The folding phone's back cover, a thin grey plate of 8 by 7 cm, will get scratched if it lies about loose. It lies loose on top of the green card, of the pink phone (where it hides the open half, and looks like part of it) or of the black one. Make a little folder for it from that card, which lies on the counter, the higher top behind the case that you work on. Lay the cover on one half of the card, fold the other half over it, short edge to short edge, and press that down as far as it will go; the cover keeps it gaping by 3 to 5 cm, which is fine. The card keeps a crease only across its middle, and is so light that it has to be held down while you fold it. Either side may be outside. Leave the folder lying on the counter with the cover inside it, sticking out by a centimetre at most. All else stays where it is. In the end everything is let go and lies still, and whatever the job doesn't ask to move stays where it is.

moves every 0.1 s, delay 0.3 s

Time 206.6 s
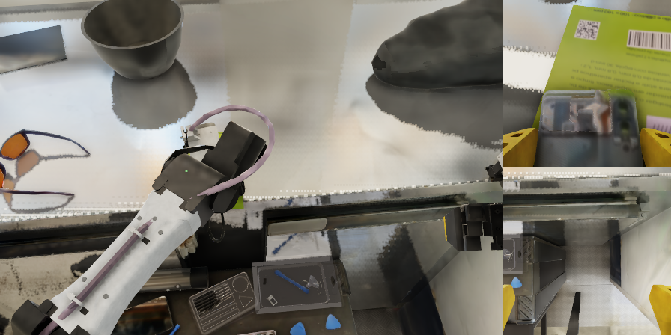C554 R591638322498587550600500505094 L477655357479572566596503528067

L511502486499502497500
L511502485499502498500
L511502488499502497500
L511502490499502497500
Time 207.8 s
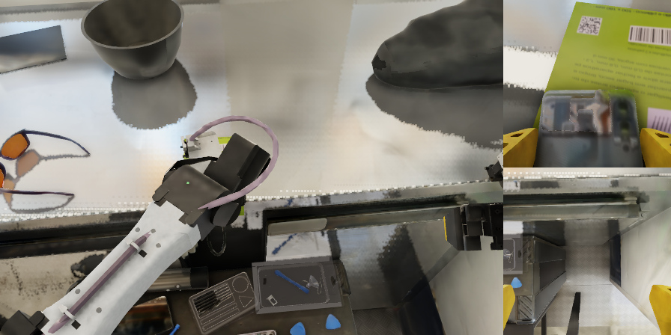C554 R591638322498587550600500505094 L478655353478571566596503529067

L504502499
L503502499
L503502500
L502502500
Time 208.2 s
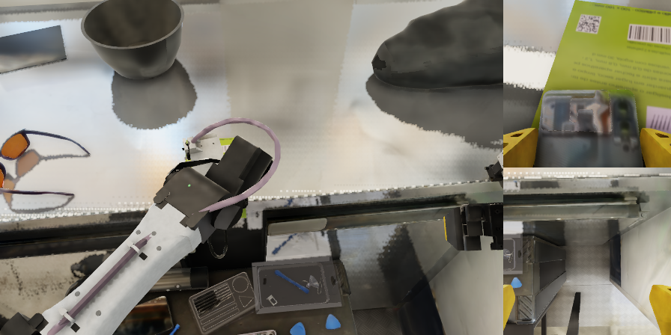C554 R591638322498587550600500505094 L479655351479572566596502528067

L502502500
L502502500
L501502500
hold
L501502500
L501502500
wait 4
L500497499500500499500
L499492498501500498500
L498480497504501496500
L496468497507502495500
L496468509507505496500
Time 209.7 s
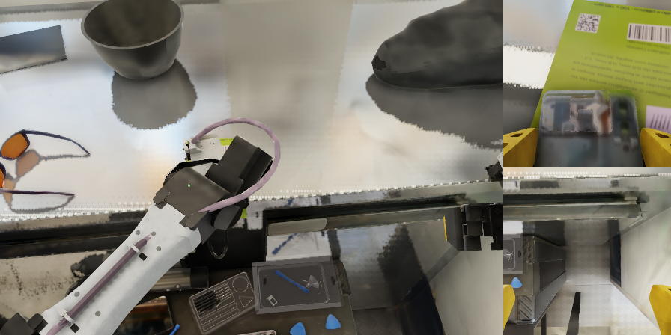C554 R591638322498587550600500505094 L479655351480572566596502528067

L493469520507506498500
L491469529509506499500
L488469529510502499500
L484474529510500501500
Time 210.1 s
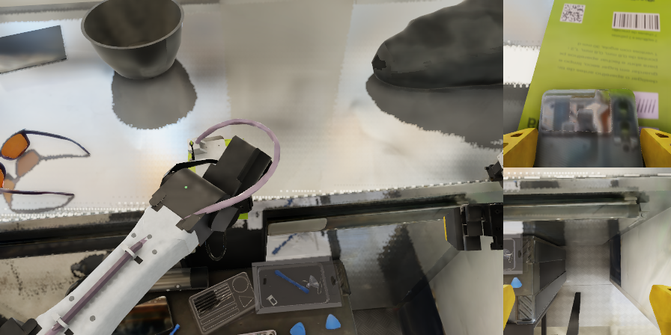C554 R591638322498587550600500505094 L482655349487575565598499520067

L484476529510499501500
L483475529510498501500
L482474527510496501500
L482473526511496501500
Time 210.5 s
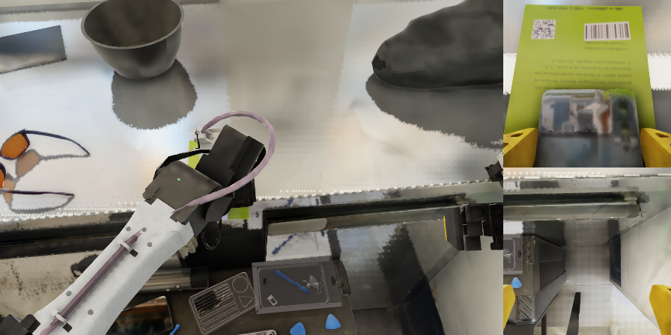C554 R591638322498587550600500505094 L485653353498576564600497507067

L481472524511494501500
L480472524511494501500
L479472525511494501500
L479473524511493501500
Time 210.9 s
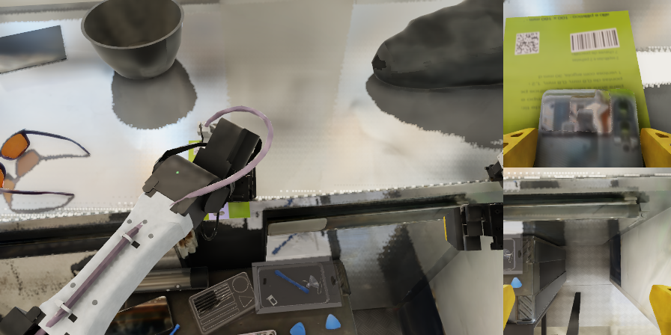C554 R591638322498587550600500505094 L487654357503577564600497499067

L479473522511492501500
L479473520511491501500
L479472519511490500500
L479472519511490500500
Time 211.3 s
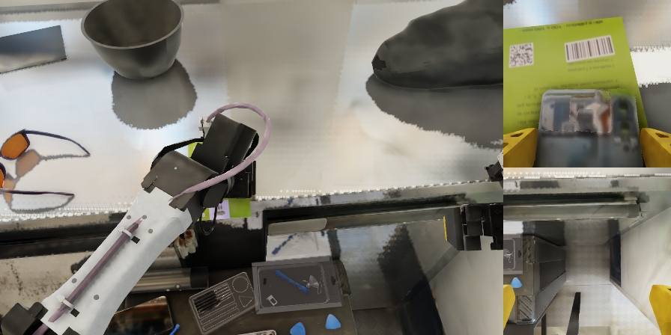C554 R591638322498587550600500505094 L487654359505577564600497495067

L478472519511490500500
L478472519511489500500
L479477514509490501500
L484485509507492502500
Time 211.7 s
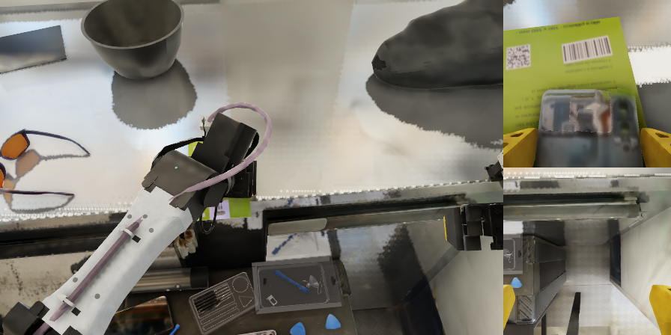C554 R591638322498587550600500505094 L487654359506576565600497495067

L489492505504494502500
L493495502502496501500
L495496501502497501500
L498499500
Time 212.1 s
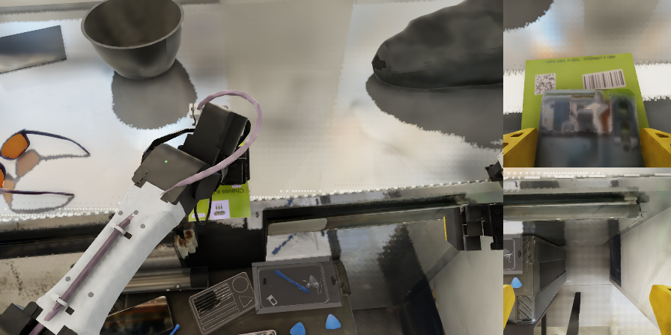C554 R591638322498587550600500505094 L483649363502571570600497500067

L499500499
hold
hold
L501501499
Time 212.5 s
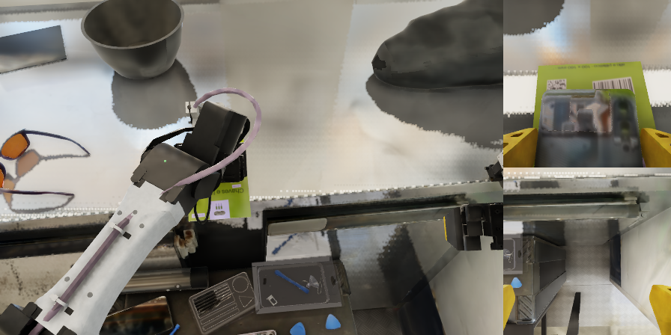C554 R591638322498587550600500505094 L482647364499570572600498503067

L501501498
L501501498
L501501498
L501501498
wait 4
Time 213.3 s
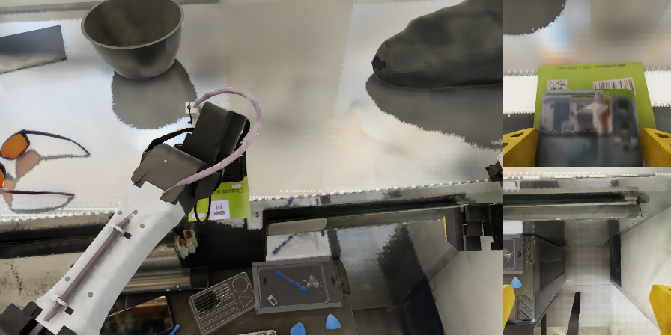C554 R591638322498587550600500505094 L482648364499570572600498504067

hold
L499500504
L497501509499499500500
L496504517499498500500
L495506524499497500500
L496511522497498501500
L497517518496498501500
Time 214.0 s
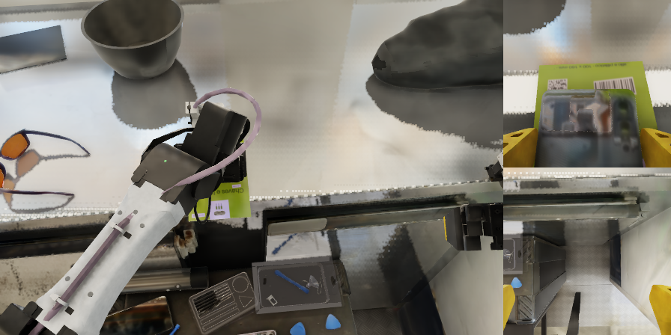C554 R591638322498587550600500505094 L481647365499570572600498504067

L499516516497499501500
L500512512
L500513510497500501500
L501514508497500501500
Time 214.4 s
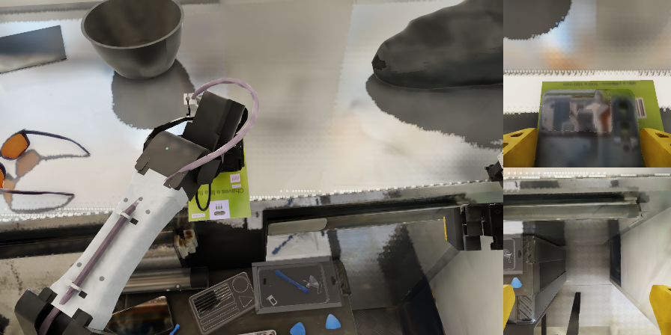C554 R591638322498587550600500505094 L480648370496570571600499507067

L501515508497500501500
L501515508497500501500
L501515508497500501500
L501516508496500501500
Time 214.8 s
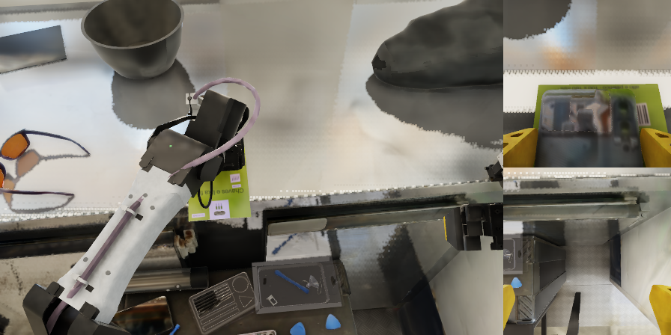C554 R591638322498587550600500505094 L480651371495571570600499507067

L501515508497500501500
L500513507
L500511506
L500510506
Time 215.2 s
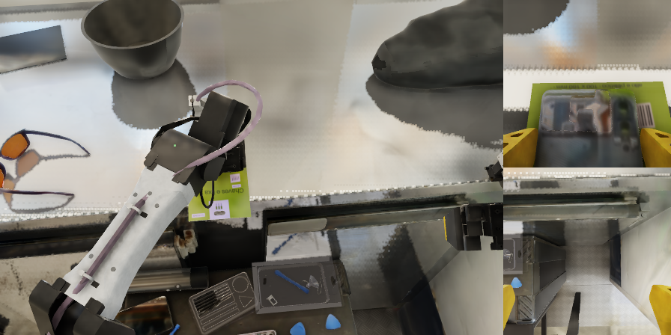C554 R591638322498587550600500505094 L481653372495572569600500507067

L500510506
L500510506
L500509505
L500504504
L500503502
